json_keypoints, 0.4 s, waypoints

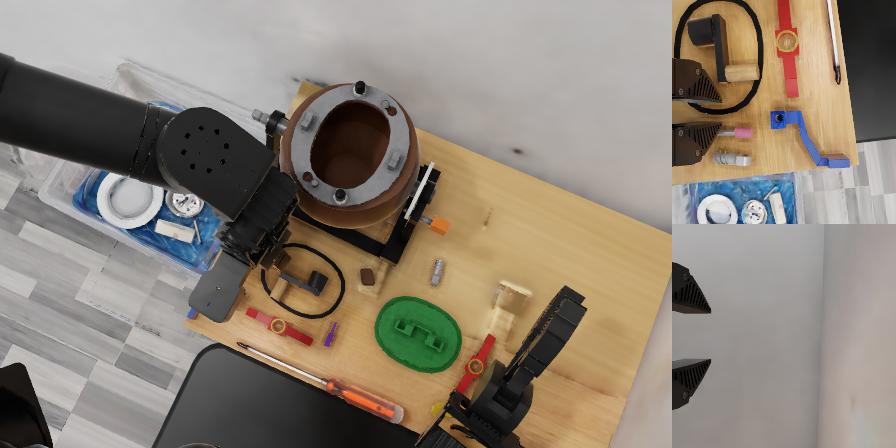R 383 -225 200, 86 -11 50, 47 -17 -86, 44. L 305 152 34, 1 0 -100, 12 99 0, 18. Camera 211 -4 884, 21 9 -97, 42 -91 0
{"right": {"points": [279.7, -211.5, 140.3, 368.0, -219.3, 227.2, 398.2, -230.3, 172.2]}, "left": {"points": [304.3, 151.8, 153.5, 307.2, 171.0, 33.6, 302.8, 133.1, 33.5]}}

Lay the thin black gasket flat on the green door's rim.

{"right": {"points": [279.8, -211.4, 140.2, 367.9, -219.2, 227.4, 398.4, -230.3, 172.0]}, "left": {"points": [303.7, 151.8, 132.2, 306.2, 170.8, 12.3, 301.8, 133.6, 12.1]}}
